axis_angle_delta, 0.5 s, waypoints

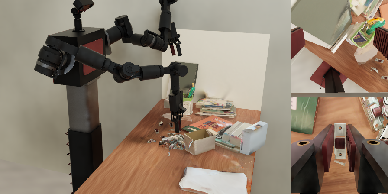R 504 48 24, 9 3 -100, -20 -98 -4, 15. L 376 463 342, 29 2 -96, 63 -75 17, 86. Camera 938 -1676 860, -32 88 -34, 94 34 0

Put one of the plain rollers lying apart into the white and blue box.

right position: 0.3 -0.1 3.8; rotation: 0.17 -0.63 -0.76 0.3; gripper: 1.0
left position: 0.0 0.0 0.0
